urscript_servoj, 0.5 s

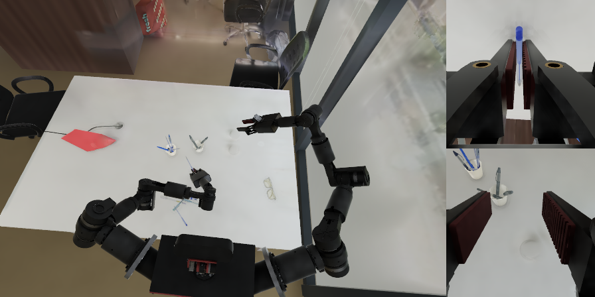R joints -37 47 85 -90 83 84 -17, 609 -88 362, 31 68 -67, 91 -43 -1, 47. L joints 34 97 -23 -77 -13 114 57, 474 174 19, 56 38 -73, -57 82 -1, 5. Camera -91 -42 1367, 48 3 -88, 10 -99 2
servoj([-0.6541, 0.8242, 1.4869, -1.5719, 1.4446, 1.4677, -0.2928]) # right
rq_move(115) # right
servoj([0.5980, 1.7012, -0.3938, -1.3401, -0.2208, 1.9870, 0.9929]) # left
rq_move(239) # left

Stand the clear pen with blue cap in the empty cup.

servoj([-0.6431, 0.8249, 1.4839, -1.5570, 1.4450, 1.4755, -0.2995]) # right
rq_move(109) # right
servoj([0.5551, 1.6735, -0.4828, -1.4204, -0.2588, 2.0777, 1.0031]) # left
rq_move(253) # left
